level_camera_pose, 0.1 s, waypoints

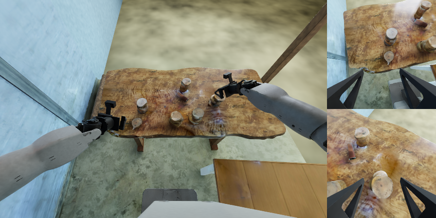R 388 694 577, -31 77 56, 87 0 49, 88. L -247 637 332, 12 77 63, 98 0 -19, 89. Head 0 58. Camera 849, 0 85 53, 100 0 0
R597673394469577556587500549088 L438659333512577563598500481089 E500500

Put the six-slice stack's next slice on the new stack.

R598676393469577556588500548090 L438659333512577563598500481090 E500501
